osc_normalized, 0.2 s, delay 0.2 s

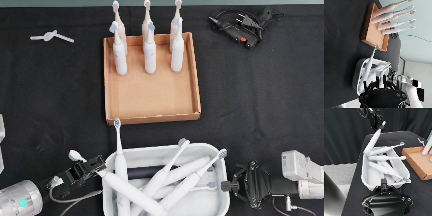R 368 -120 76, 3 96 -29, 100 -4 -1, 0. L 385 122 159, 48 -64 -60, 26 -55 79, 11. Camera 171 7 978, 37 0 -93, -1 -100 0

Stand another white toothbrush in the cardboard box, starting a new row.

[0.000, 0.000, 0.000, 0.000, 0.000, 0.000, 1.00, 0.156, -0.040, 0.089, 0.119, -0.065, -0.012, 1.00]
